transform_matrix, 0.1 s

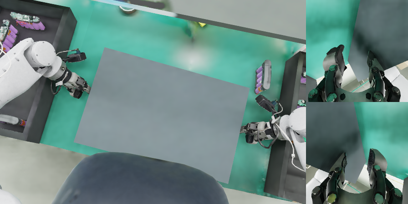R 364 -308 91, -12 51 -85, -13 -86 -49, 46. L 383 303 93, -16 -50 -85, 9 -87 49, 46. Camera 193 -3 1068, 21 5 -98, 23 -97 0
right matrix: 0.984 -0.129 -0.123 0.364 -0.049 -0.861 0.506 -0.308 -0.171 -0.492 -0.854 0.091; gripper: 0.046
left matrix: 0.983 0.087 -0.161 0.383 -0.005 -0.867 -0.498 0.303 -0.183 0.490 -0.852 0.093; gripper: 0.046

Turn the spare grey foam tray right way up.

right matrix: 1.000 -0.024 0.017 0.365 -0.029 -0.852 0.523 -0.297 0.002 -0.524 -0.852 0.131; gripper: 0.048
left matrix: 1.000 -0.020 -0.014 0.383 -0.024 -0.851 -0.524 0.291 -0.002 0.525 -0.851 0.132; gripper: 0.048
